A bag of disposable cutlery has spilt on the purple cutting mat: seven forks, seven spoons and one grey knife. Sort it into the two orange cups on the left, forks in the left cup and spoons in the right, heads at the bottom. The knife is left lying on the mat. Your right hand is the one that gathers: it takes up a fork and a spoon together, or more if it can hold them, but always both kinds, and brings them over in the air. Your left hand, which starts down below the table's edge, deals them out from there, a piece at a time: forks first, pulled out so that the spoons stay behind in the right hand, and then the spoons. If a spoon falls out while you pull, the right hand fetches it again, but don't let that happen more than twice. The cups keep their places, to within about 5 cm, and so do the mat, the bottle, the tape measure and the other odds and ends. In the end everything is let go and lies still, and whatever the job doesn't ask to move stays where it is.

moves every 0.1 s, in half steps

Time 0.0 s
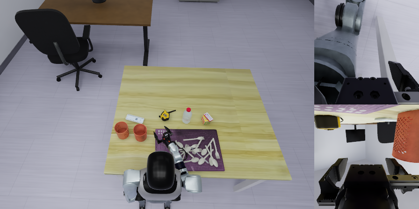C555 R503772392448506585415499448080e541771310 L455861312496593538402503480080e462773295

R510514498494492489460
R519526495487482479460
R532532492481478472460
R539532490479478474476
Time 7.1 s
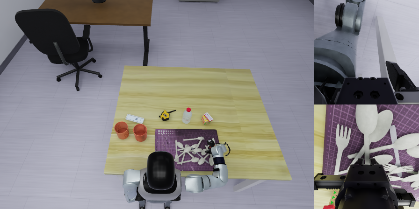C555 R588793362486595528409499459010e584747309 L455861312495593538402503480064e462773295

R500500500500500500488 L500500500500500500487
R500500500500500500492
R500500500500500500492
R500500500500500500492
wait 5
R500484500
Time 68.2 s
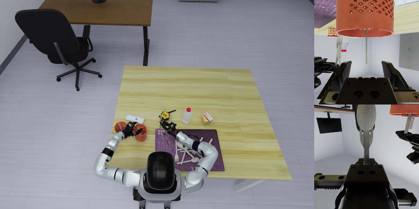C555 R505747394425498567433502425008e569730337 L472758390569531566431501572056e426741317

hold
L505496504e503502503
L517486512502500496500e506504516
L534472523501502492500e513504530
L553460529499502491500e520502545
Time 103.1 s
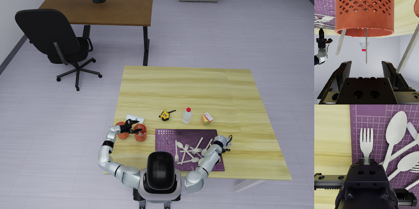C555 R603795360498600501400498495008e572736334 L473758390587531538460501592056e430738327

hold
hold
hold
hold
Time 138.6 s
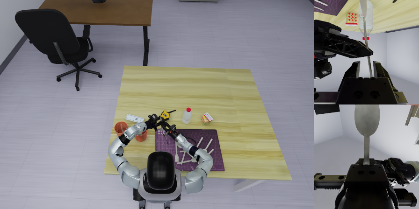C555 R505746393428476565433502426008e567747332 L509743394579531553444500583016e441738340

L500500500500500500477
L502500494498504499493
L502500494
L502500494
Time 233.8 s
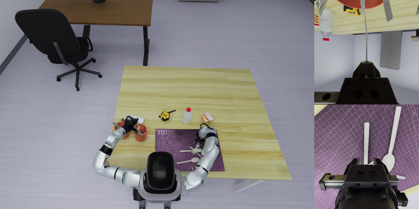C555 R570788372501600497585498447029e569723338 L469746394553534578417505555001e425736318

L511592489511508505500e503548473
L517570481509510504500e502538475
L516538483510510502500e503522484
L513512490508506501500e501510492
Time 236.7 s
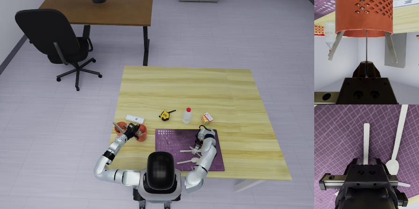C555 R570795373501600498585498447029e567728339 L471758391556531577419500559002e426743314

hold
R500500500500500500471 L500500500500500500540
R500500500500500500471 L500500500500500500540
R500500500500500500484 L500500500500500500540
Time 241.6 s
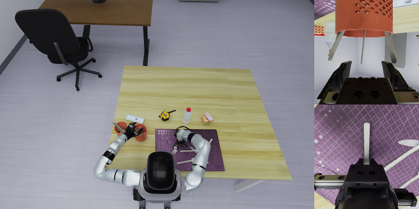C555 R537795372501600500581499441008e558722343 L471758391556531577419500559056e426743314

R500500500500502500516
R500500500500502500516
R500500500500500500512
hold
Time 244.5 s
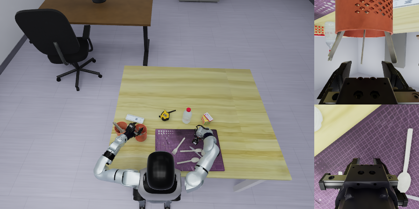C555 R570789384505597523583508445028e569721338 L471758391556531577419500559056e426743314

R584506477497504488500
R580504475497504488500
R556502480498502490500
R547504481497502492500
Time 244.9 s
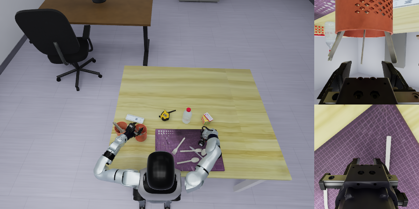C555 R580789382509597522582505443028e571722336 L471758391556531577419500559056e426743314

R546504478495504491500
R547504477495504491500
R541504480494504493500
R536504481496502494500
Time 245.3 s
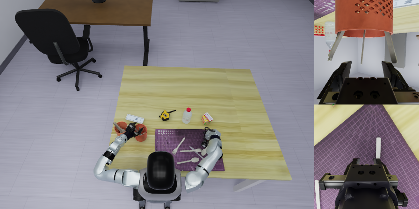C555 R585789380512597520581502442028e572722335 L471758391556531577419500559056e426743314

R533504484496502494500
R526504485496502494500
R528504486496502494500
R529504484496502494500
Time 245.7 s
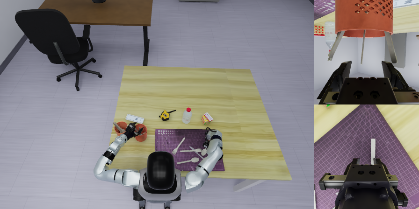C555 R587789378513597520581501441028e572722335 L471758391556531577419500559056e426743314

R529504484496502494500
R523504488496502494500
R518504488496502494500
R517504490498502495500
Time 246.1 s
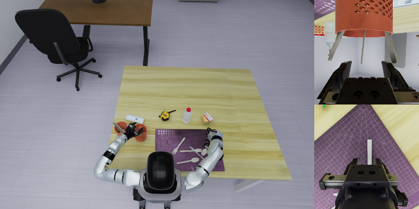C555 R589789378513597519581500441028e573722334 L471758391556531577419500559056e426743314

R513504490
R514502493
R509502493
R506502496
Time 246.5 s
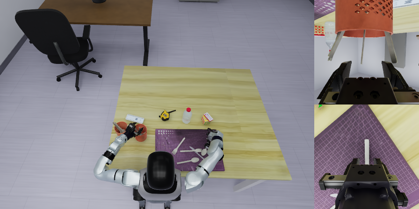C555 R590790377515597518580499441028e573722334 L471758391556531577419500559056e426743314

hold
hold
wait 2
R500510500
R502518501
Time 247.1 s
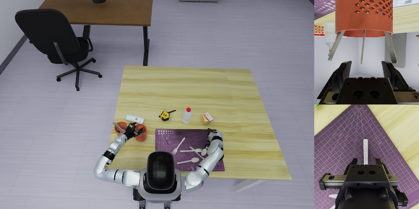C555 R591791376515597518580498440028e573723334 L471758391556531577419500559056e426743314

R503520503
R502514505
R500514504
R498514504
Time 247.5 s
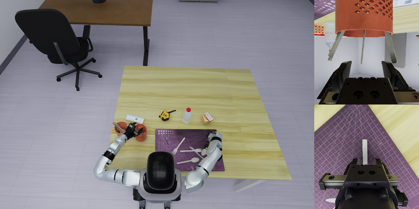C555 R591794376516597518580498440028e572726335 L471758391556531577419500559056e426743314

R498516504
R499510502
R500504504
R500500504
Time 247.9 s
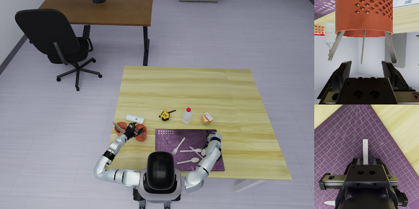C555 R591796377516597518580498440028e572728335 L471758391556531577419500559056e426743314

hold
hold
hold
R498500499498498499471
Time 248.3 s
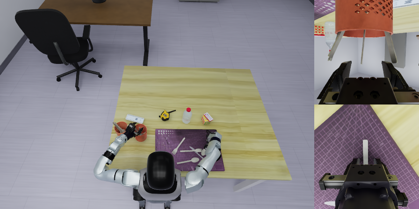C555 R591796377515597518580498441022e571728335 L471758391556531577419500559056e426743314

R500500500498500499471
R500500500500500500484
R499498502500500500492
R498500499500500500492
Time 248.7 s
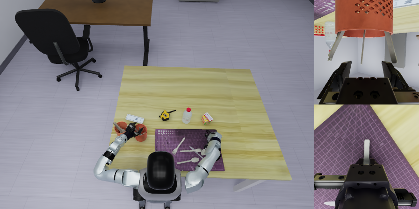C555 R591796377516597518581498441008e571728336 L471758391556531577419500559056e426743314

R500498500500500500492
hold
hold
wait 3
R500478500
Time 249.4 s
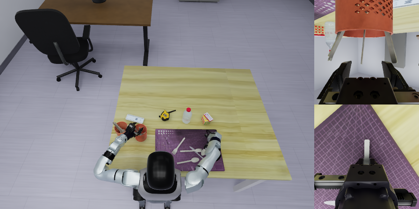C555 R591795377515597518581498441008e572727335 L471758391556531577419500559056e426743314

R501458498
R467466495
R437486489
R413500489
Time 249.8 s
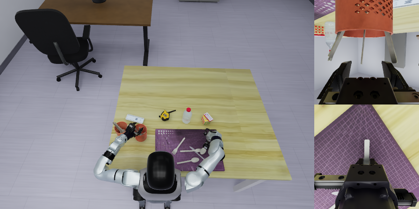C555 R586789376517597518581497441008e574719333 L471758391556531577419500559056e426743314

R435504494
R435504494e505494493
R428502495e502496496
R410500497
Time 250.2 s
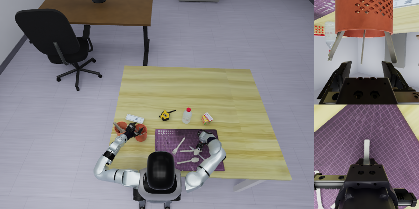C555 R576790374518597517581496441008e574717333 L471758391556531577419500559056e426743314

R404500496
R401498497
R404498496
R406498495
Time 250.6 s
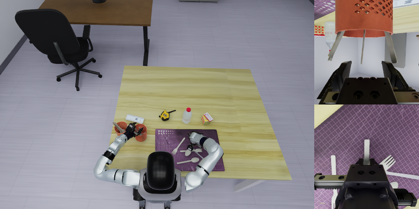C555 R561790373518597518581496441008e571716335 L471758391556531577419500559056e426743314

R405496494
R405496494
R414496494
R426498495
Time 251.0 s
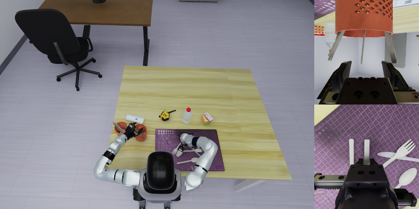C555 R547790372518597518581496441008e565717339 L471758391556531577419500559056e426743314

R437498495
R445498496
R453498497
R460498496
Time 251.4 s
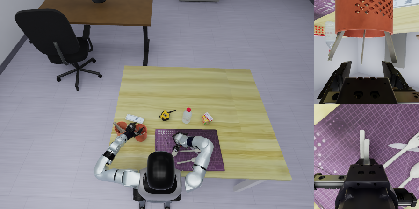C555 R539790372518597519581497441008e560718342 L471758391556531577419500559056e426743314

R468498497
R479504498
R484510497
R487514499
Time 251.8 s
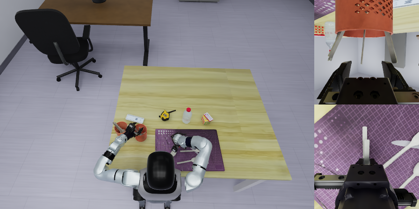C555 R538791372518597518580496441008e559719342 L471758391556531577419500559056e426743314

R487516499
R487516499
R489510500
R491504501
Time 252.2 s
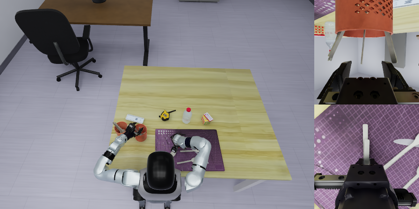C555 R537794372517597518580497440008e558720343 L471758391556531577419500559056e426743314

R491500501
R490502498
R490502498
R492500499
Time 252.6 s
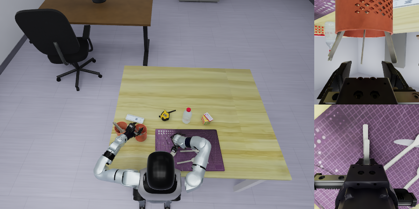C555 R537794372517597518580497440008e558720343 L471758391556531577419500559056e426743314

R492500499
R492500499
R496500498
hold
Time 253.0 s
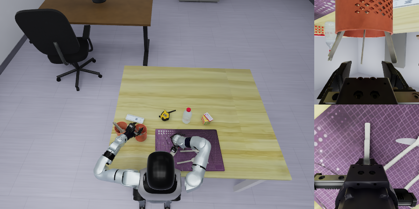C555 R536794372516597518581498441008e558721343 L471758391556531577419500559056e426743314

hold
hold
R500500500500500500519
R500500500500500500519
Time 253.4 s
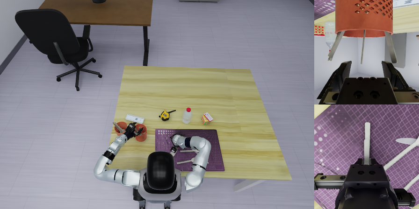C555 R536794371516597518581498441018e558721343 L471758391556531577419500559056e426743314

R500500500500500500514
hold
hold
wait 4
R500504500490500509500
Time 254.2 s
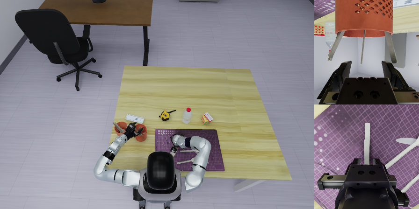C555 R536794371516597518581498441025e558721343 L471758391556531577419500559056e426743314

R500508500478500517500
R501510503471502522500
R501510503468502523500
R499504502480502517500
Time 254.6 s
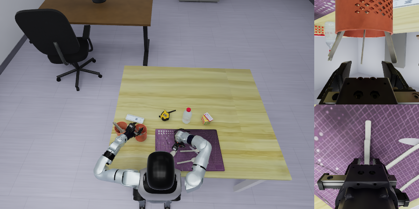C555 R536796371504600502582498442025e560723342 L471758391556531577419500559056e426743314

R501500503490502509500
hold
hold
hold
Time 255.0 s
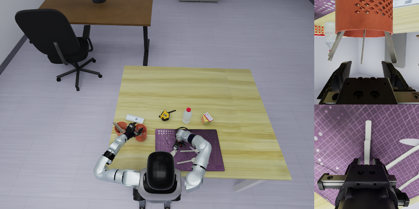C555 R536796371502600499582498443025e560724342 L471758391556531577419500559056e426743314

hold
R502500501500502500474
R502500501500502500474
R500500500500500500486
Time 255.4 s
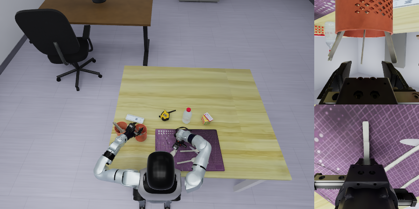C555 R536796372502600500581499442009e560724342 L471758391556531577419500559056e426743314

R501500498500500500492
R501500498500500500492
R501502498500500500492
R501500498
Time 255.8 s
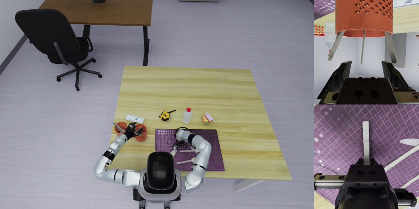C555 R536796372502600500581499441009e560724342 L471758391556531577419500559056e426743314

hold
hold
hold
R500466500
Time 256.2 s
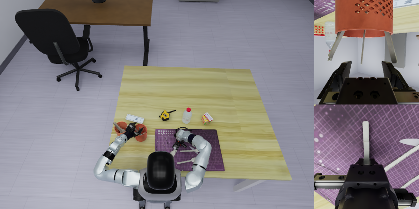C555 R536795372502600500581499441009e560724342 L471758391556531577419500559056e426743314

R500432500
R496442498
R490472498
R491492501
